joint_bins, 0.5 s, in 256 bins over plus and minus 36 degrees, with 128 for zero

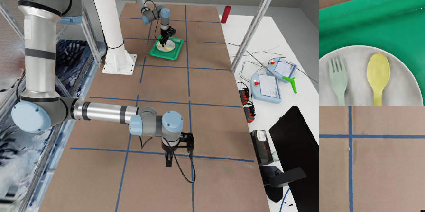R joints 89 -95 92 -86 129 1, 459 -860 189, 0 -8 -100, 1 -100 8, 87. L joints -30 -109 -103 -100 -110 -40, 376 260 43, 0 0 -100, -50 -87 0, 41. Camera 432 -1125 1001, -4 57 -82, 100 8 0

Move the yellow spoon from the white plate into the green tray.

128 128 128 128 128 128 254 129 128 131 125 128 127 121
